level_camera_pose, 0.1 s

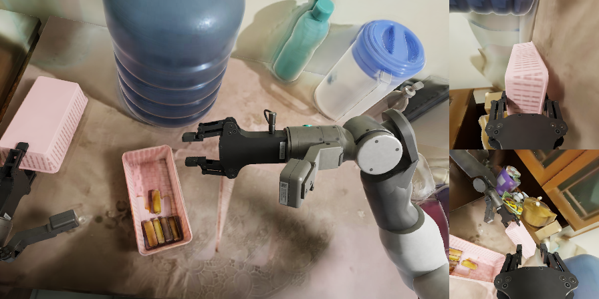R 34 402 177, -97 25 -1, -20 -74 64, 33. L -286 637 234, 6 19 98, -1 98 -19, 59. Camera 706, 19 89 41, 98 -21 0
R509600294403525499480426564033 L429659309506519598499598481059

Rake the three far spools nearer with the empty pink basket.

R509600294403525499480426564034 L428659305506519598498598481018
